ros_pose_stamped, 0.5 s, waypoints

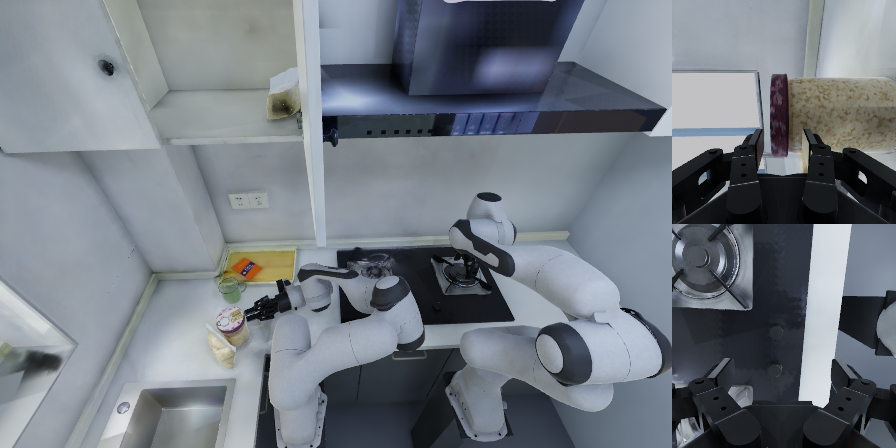R 321 -303 294, -2 -1 -100, -100 -4 2, 85. L 266 495 135, -36 93 -2, 1 -1 -100, 36. Camera -384 201 1193, 73 -4 -68, -5 -100 0
right_pose: {position: {x: 0.3212, y: -0.3035, z: 0.2943}, orientation: {x: 0.720, y: -0.694, z: -0.004, w: 0.013}}
right_gripper: {position: 0.0849}
left_pose: {position: {x: 0.2660, y: 0.4947, z: 0.1347}, orientation: {x: -0.701, y: -0.131, z: 0.127, w: 0.690}}
left_gripper: {position: 0.0358}

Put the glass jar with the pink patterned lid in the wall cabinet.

left_pose: {position: {x: 0.2659, y: 0.5026, z: 0.1373}, orientation: {x: -0.698, y: -0.122, z: 0.116, w: 0.696}}
left_gripper: {position: 0.0360}
